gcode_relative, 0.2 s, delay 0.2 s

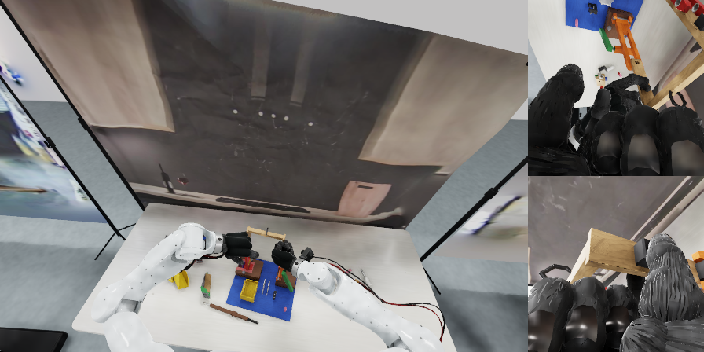R 478 -108 346, 81 -17 -56, -23 -97 -2, 18, tips -2 -125 182, -7 -162 181, -4 -125 121, 9 -127 110, 20 -126 101. L 362 34 421, -31 -28 -91, 62 -79 3, 25, tips 3 123 185, -2 165 184, 1 125 124, 13 124 111, 23 124 101. Camera -57 -39 1274, 71 3 -71, 5 -100 1

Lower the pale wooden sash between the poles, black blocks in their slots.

T1 G91 G1 X-0.7 Y0.2 Z-5.4 A0.0 B0.0 C0.0 S0.0
T2 G91 G1 X0.0 Y0.0 Z0.0 A0.0 B0.0 C0.0 S28.5
